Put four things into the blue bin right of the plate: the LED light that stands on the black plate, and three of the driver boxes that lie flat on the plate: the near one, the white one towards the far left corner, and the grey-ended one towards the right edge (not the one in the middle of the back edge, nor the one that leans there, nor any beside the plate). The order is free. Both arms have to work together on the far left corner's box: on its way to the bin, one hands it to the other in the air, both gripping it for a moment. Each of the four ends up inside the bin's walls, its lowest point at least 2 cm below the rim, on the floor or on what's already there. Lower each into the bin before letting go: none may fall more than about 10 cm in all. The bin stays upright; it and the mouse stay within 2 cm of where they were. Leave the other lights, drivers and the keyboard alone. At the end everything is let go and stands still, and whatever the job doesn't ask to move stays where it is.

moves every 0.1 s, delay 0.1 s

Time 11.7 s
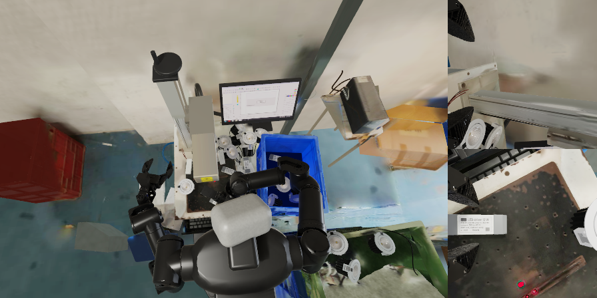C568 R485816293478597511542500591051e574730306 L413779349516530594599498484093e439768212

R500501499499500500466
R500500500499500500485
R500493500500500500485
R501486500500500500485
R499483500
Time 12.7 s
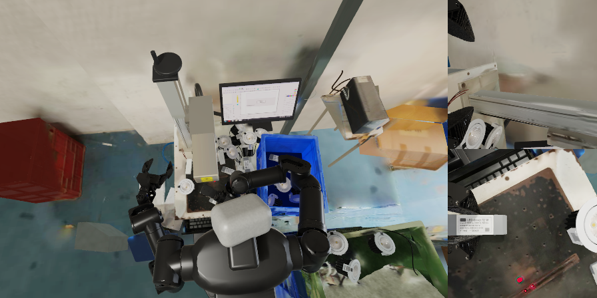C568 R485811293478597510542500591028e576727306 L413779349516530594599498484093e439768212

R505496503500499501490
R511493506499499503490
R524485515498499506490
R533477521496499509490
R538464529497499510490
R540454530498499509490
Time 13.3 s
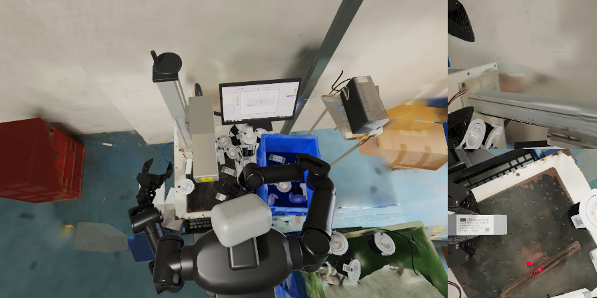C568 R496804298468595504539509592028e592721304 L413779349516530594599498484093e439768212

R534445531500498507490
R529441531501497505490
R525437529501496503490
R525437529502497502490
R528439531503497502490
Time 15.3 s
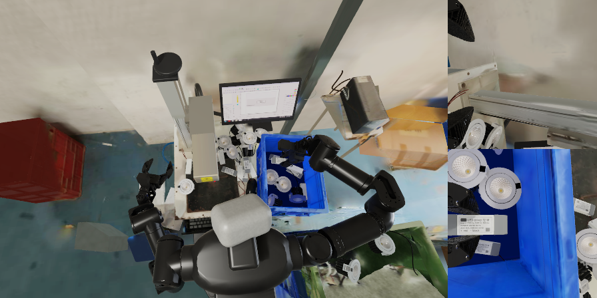C568 R570792345468595504510499600028e632701275 L413779349516530594599498484093e439768212

R498548498
R499537497
R500524499
R501517498
R500508499499499499516
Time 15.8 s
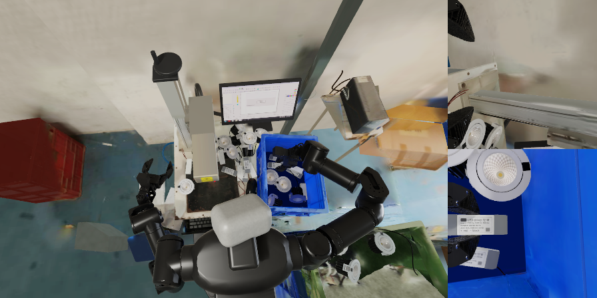C568 R569812345469595503509499600028e628708280 L413779349516530594599498484093e439768212

R500503499499499499516
R500500500500500500513
R502501500500501500505
hold
hold
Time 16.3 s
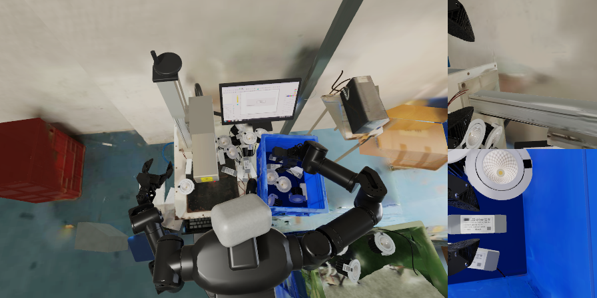C568 R569813345469595503509500600043e627708280 L413779349516530594599498484093e439768212

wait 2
R501493500
R501486500
R500467501
R500453501
R496438501502500502500
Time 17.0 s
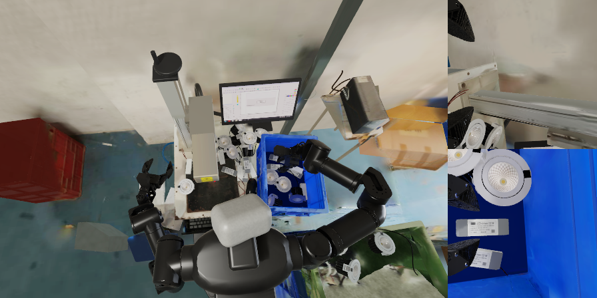C568 R570805344470595501509501600043e629705278 L413779349516530594599498484093e439768212

R492431497502500504500
R484429492503500506500
R479432487503501507500
R470437482503501509500
R465441481503502510500
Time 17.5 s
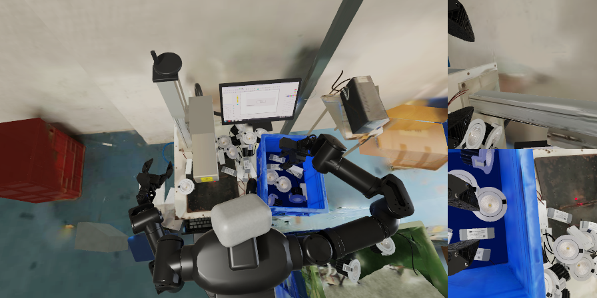C568 R562769338460591504513501599043e635696270 L413779349516530594599498484093e439768212

R458457479504502510500
R453470480505501509500
R445489475503501509500
R438502475504501510500
R439518472502501510511
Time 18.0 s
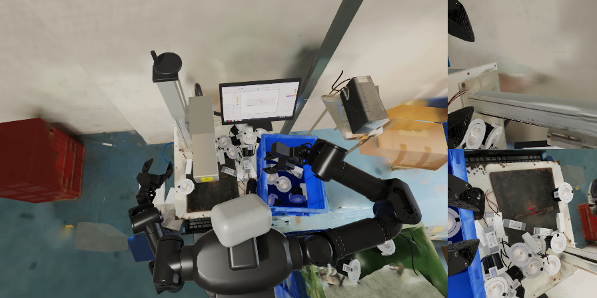C568 R539757329446583513518497598043e635694270 L413779349516530594599498484093e439768212

R440525472502501510511
R442533470501502509516
R443536469501502509511
R444538470500501509515
R444538470500501509511
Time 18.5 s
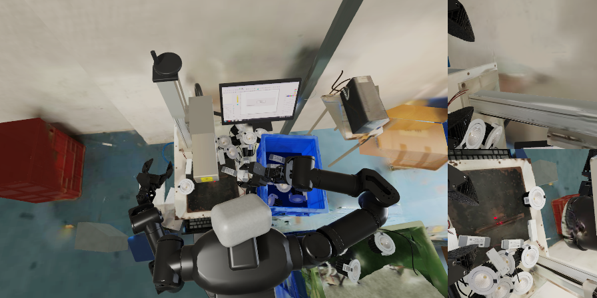C568 R508770319433571522524493597061e628704281 L413779349516530594599498484093e439768212

R444538473500502508515
R443539474499502508511
R441537478499502507515
R441537481499502506510
R440531489498501505513
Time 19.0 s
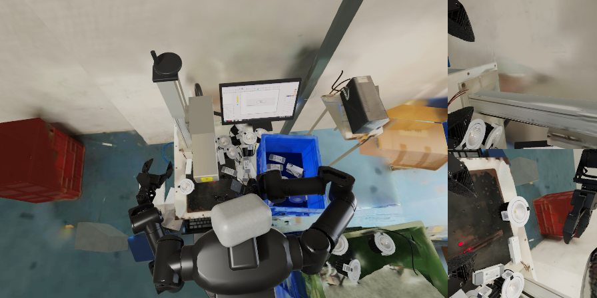C568 R477788310424560527530494595082e609726292 L413779349516530594599498484093e439768212

R441529495496501503509
R449520504497501502505
R458514507
R473508508
R483504505
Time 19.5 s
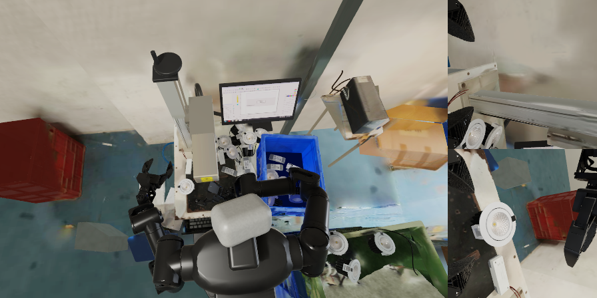C568 R451801310422558525531500595092e586740296 L413779349516530594599498484093e439768212

R492502503
R496498501
R498498501
R498498501
R498498501
R498497500
R499498500
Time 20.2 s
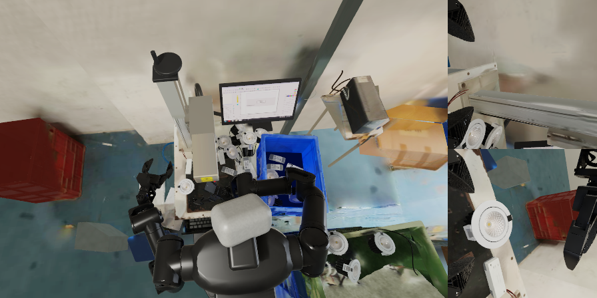C568 R449802311422558525531500595092e582741297 L413779349516530594599498484093e439768212

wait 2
R494501501
R488503502
R483507504
R480509506
R479510506
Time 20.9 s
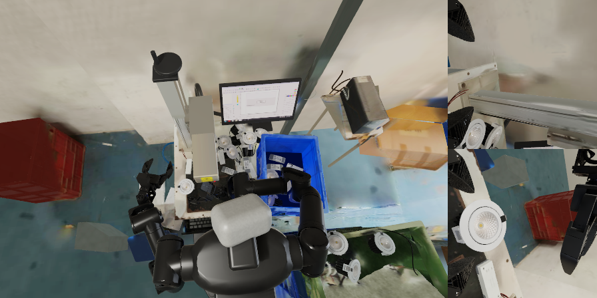C568 R444803312422557525531500595092e577742297 L413779349516530594599498484093e439768212

R479510507
R484508505
R489506504
R495504503500500500478
R499502502500500500478
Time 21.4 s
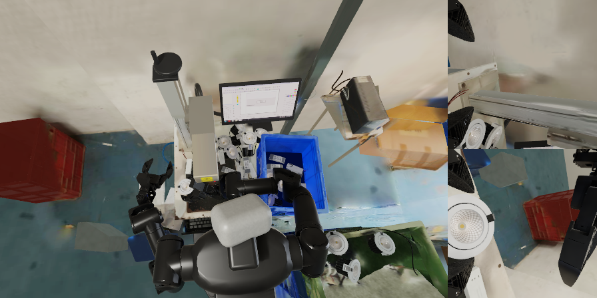C568 R435806315422557525531500595091e568744297 L413779349516530594599498484093e439768212

R501502501499500500482
R501502500499500500484
R504496500500500499484
R506490499500500499484
R506485499
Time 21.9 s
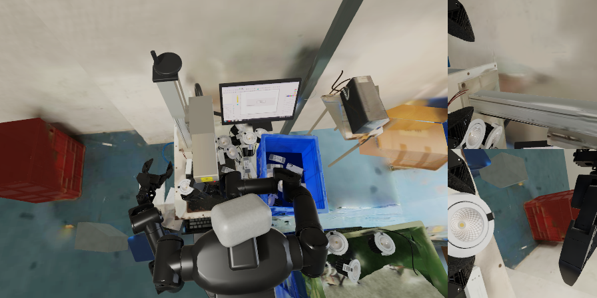C568 R436806315422558525531500595088e569743297 L413779349516530594599498484093e439768212

R504484499
R502490500
R500495500
R500498500
R500498500
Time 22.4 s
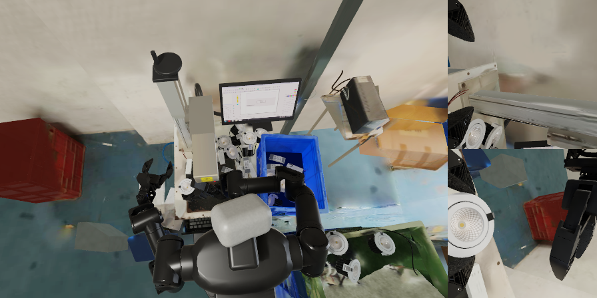C568 R438802314422558525531500595088e572742298 L413779349516530594599498484093e439768212

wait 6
R506497500501502501490
R513494499502503501490
R529488497504505502490
R542482496506508503490
R554477495506509503490
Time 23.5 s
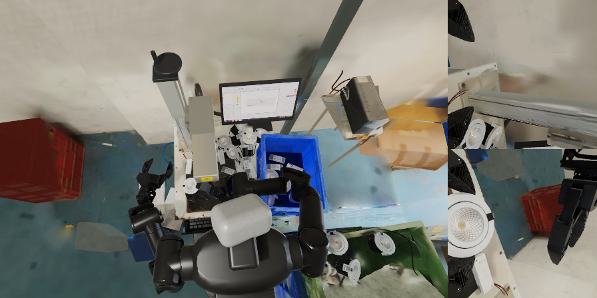C568 R446797315423555534537495593088e580741296 L413779349516530594599498484093e439768212

R559472494506510503490
R560466501504510502490
R558464503501509501490
R555459512500509500490
R554458515499508499490
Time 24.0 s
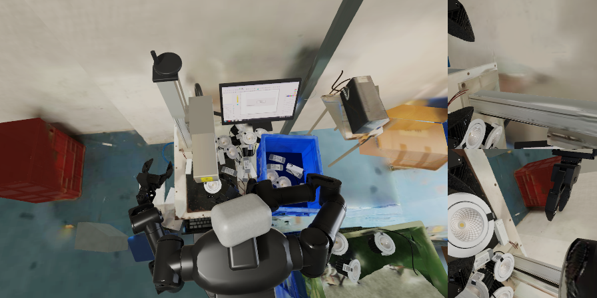C568 R477781315430550551554491584088e607734288 L413779349516530594599498484093e439768212

R553455520499509499490
R553455521498509498490
R553455523498508498490
R553455525498509498490
R555458526498510498490
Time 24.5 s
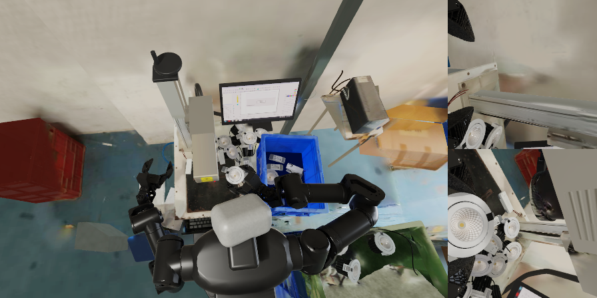C568 R506760323440557557566494575088e628713277 L413779349516530594599498484093e439768212

R556460526498509498490
R561468527498510497490
R564472529498511497490
R567486530497512498490
R568496531497513498490
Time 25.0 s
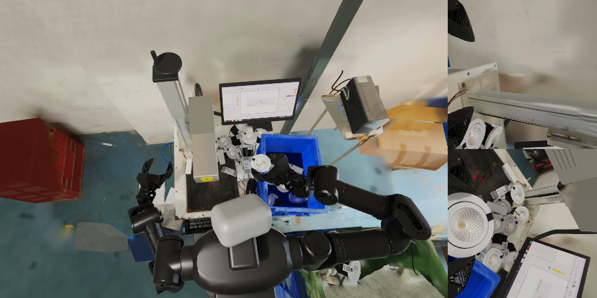C568 R536745333452563561577497564088e640693255 L413779349516530594599498484093e439768212

R564517528496513498490
R558529528497513499490
R548549523495512500490
R540558522495512500490
R526568518496511500490
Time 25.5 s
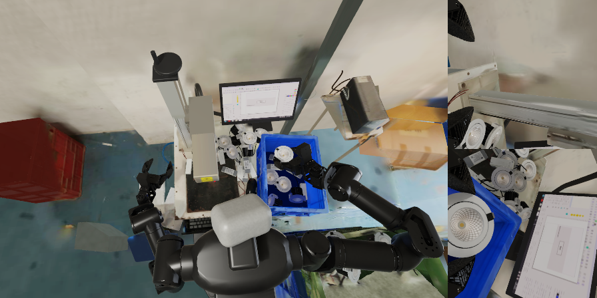C568 R565757347467567567589498545088e641691244 L413779349516530594599498484093e439768212

R516571517497510500490
R504573511496508501490
R498569511497507500490
R495556507497504499490
R496545504498502500490
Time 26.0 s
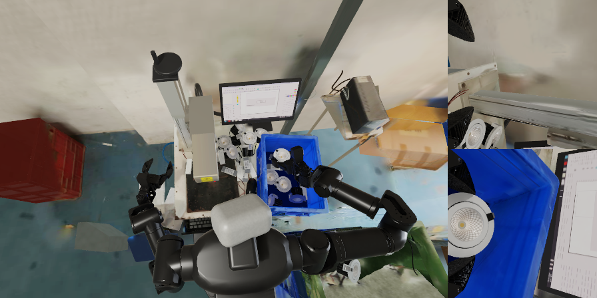C568 R570789356477569569595500531088e639702257 L413779349516530594599498484093e439768212

R500529505
R501521501
R501509501500501499514
R501504500500501499506
R500502499500500500505
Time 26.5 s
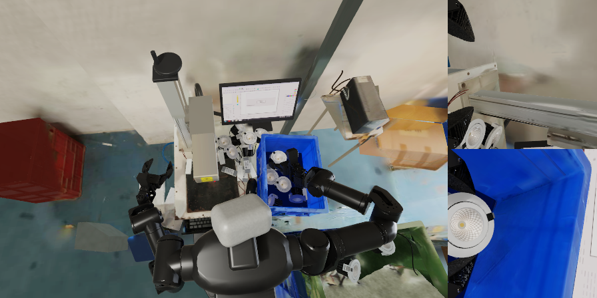C568 R569800358479569569596500529089e636708263 L413779349516530594599498484093e439768212

R500502499
R500502499
R501502499
R501502499
R501502499
hold
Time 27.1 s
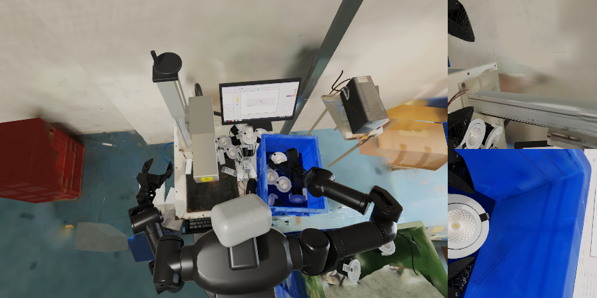C568 R569800358479569569596500530093e636708263 L413779349516530594599498484093e439768212

hold
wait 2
R501494497
R502488495
R504472490499499500500
R505458487499498500500
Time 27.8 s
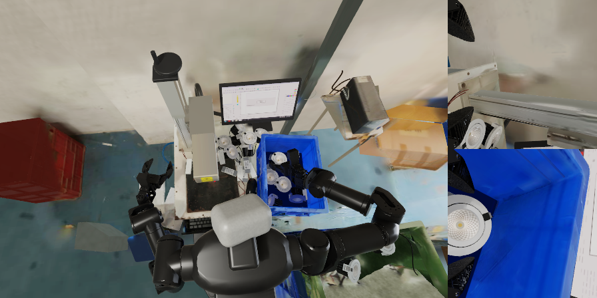C568 R570797355479570568595500530093e637705260 L413779349516530594599498484093e439768212

R505441488498493498500
R504433486496488497500
R493430494497486497500
R483437496496485495500
R464448497496484494500
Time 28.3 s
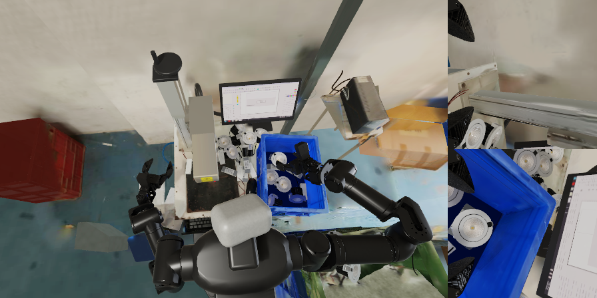C568 R570771346472579555588499547093e640694253 L413779349516530594599498484093e439768212

R453457499497483494500
R440473495497481494496
R435483496498482493500
R432500492496482493489
R434511491496482493490
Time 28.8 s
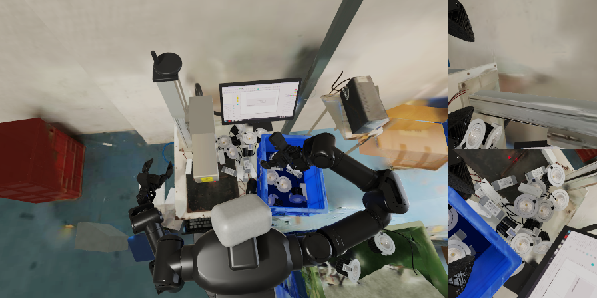C568 R543758343467587538569494572089e628697280 L413779349516530594599498484093e439768212

R442528489495483493486
R448539489494485494490
R458550489493487495486
R463556488493488495490e460515522
R471559490494491495486e464515516
